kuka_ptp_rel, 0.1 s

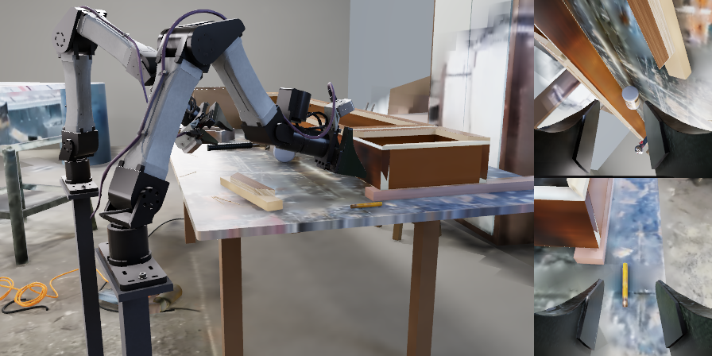R joints 20 117 63 36 31 8, 530 -204 94, 94 -21 -26, -21 -98 2, 59. L joints -57 93 64 -26 -33 79, 313 53 154, 72 -11 -69, -54 53 -65, 49. Camera -151 -1103 331, 44 87 -23, 89 -46 -1

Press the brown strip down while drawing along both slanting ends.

R: PTP_REL {A1 0.01, A2 -0.15, A3 0.08, A4 -0.04, A5 -0.02, A6 0.00}
R: GRIP(59.9)
L: GRIP(50.3)
